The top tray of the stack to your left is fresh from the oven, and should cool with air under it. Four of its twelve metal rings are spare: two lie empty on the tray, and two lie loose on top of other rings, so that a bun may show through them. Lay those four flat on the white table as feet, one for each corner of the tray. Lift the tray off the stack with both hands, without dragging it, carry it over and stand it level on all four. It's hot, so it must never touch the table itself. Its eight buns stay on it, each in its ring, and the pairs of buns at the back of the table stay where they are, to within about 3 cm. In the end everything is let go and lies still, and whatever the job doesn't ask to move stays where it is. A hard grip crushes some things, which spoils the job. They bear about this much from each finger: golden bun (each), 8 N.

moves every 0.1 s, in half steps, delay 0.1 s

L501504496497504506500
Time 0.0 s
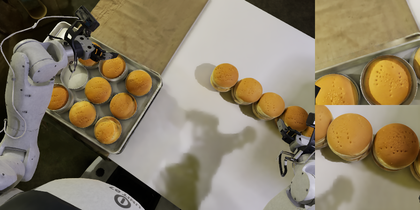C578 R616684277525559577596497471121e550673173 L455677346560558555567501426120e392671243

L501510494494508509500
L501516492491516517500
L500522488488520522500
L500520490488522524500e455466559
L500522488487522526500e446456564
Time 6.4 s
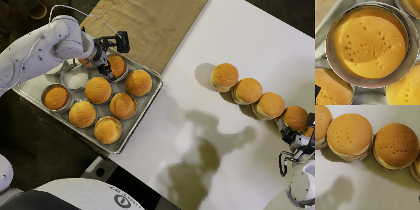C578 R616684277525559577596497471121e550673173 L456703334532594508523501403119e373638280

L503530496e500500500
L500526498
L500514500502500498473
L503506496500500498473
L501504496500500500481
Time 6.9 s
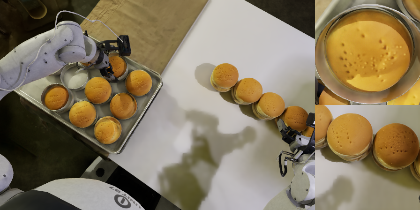C578 R616684277525559577596497471121e550673173 L457707334533594509523501403108e374638280

L498504498500500500485
L498502498500500500485
L499504496500500502485
L499492496
L500480498
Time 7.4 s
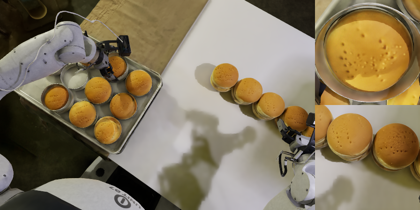C578 R616684277525559577596497471121e550673173 L457707333532594509523501403107e373638280

L502458500
L504442503500500498489
L503446505500500498495
L503460505
L504478503
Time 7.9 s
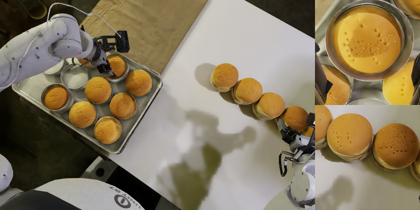C578 R616684277525559577596497471121e550673173 L456698333532595507523500403093e372635281

L500500500
L500500500
hold
L502494502
L502494502
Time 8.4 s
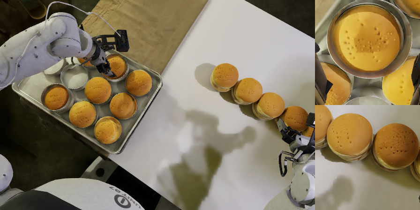C578 R616684277525559577596497471121e550673173 L456698333532594508523500403093e372635281

L502496500
hold
hold
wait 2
L502504500499504508527
L502508500497506516527
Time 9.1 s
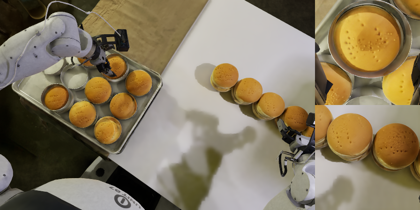C578 R616684277525559577596497471121e550673173 L456697333530595507522500402101e374635282

L508510503497510520519
L508512503494512523500e545494536
L508520503495508515500e533486530
L503526505500504510500
L500534502
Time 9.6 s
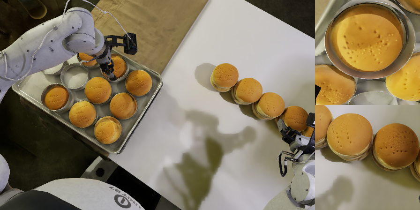C578 R616684277525559577596497471121e550673173 L457702333516599503515500401119e381635288

L502534498
L500530500e501488508
L500530498e500484510
L495524503
L496524501
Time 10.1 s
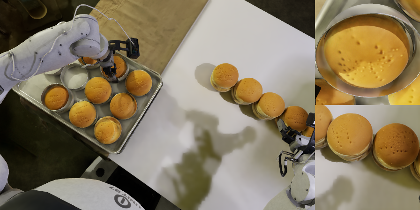C578 R616684277525559577596497471121e550673173 L457709333515599503515500401119e382634289

L498516500500500500473
L501508496498502500472
L500504498500502500477
L498504498500500502477
L498504498500500502477
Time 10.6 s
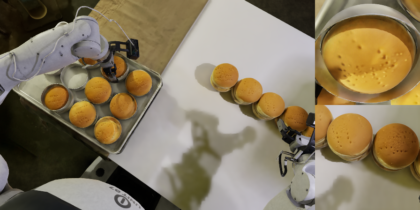C578 R616684277525559577596497471121e550673173 L457710333515599503515500401116e382634289

L498492498
L498480498
L500456500
L501440504500500498480e490462512
L503444507502500498486e490460512
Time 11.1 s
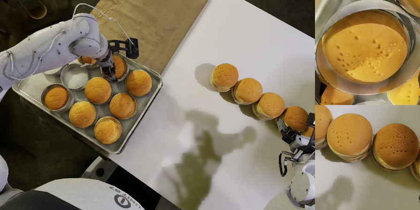C578 R616684277525559577596497471121e550673173 L457703332515599501515499401096e382633289

L500500500500500500500
L500500500500500500500
L496496499
L501486506
L502496502
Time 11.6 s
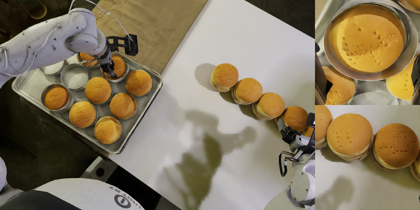C578 R616684277525559577596497471121e550673173 L457701333515599502515500401093e381629290

hold
hold
L504496503500508500460
L506496503502516500460
L509498506502526502460
L511498506502532502460
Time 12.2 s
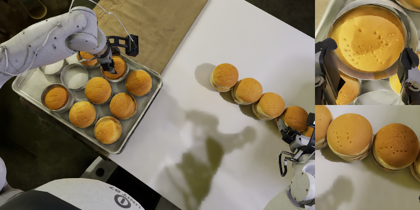C578 R616684277525559577596497471121e550673173 L458701333514599501503500400051e382628291

L515498509502534502463e519484517
L513498508502536502477e519480519
L512496510502538502491
L515496509502536502500
L515498507502536502500
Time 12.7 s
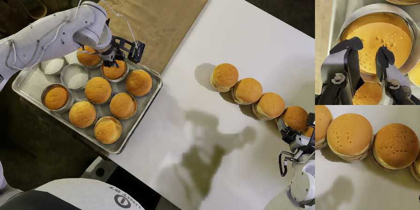C578 R616684277525559577596497471121e550673173 L461700335512599497470501405014e387624295

L515498507502536502500e522480516
L515498509502536502500e525428531
L512496512504538503500
L501492516505538505500
L499492518505540507500e567370526
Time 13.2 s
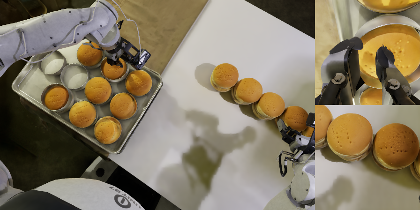C578 R616684277525559577596497471121e550673173 L466701334511599494442502419014e395612300

L499490520505542507500e572394516
L498490522507538507500
L497494516505520505500
L503498507501520504500e532478501
L507498505501532504500e538476500
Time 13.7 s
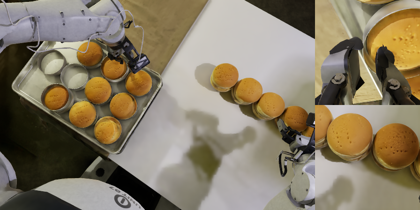C578 R616684277525559577596497471121e550673173 L467700337506600493421501439014e407596303

L509496508504530503500
L507498507502520502500
L503498505500510500500
Le514488498
Le511488498
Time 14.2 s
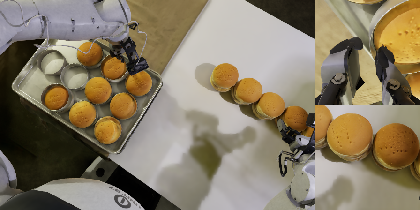C578 R616684277525559577596497471121e550673173 L468699338504600494412501452014e412593304

hold
hold
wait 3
L500510500
L500520500
L500528500
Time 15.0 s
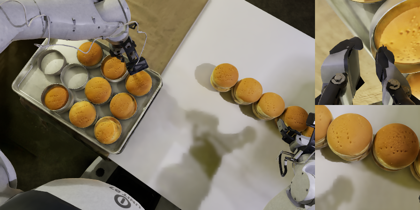C578 R616684277525559577596497471121e550673173 L468700338504600494412501453014e414592303

L498530500500498502500e536496500
L500526500e541490497
L497516508
L499514508
L500516502
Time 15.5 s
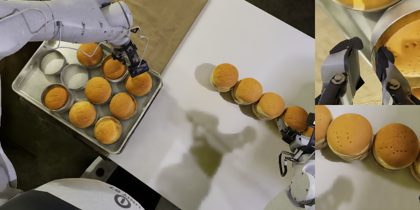C578 R616684277525559577596497471121e550673173 L469706338504600494412500452014e419592303

L498512500500500500486e521496497
L498504500500500500486e519492497
L497498504502502502494
hold
hold
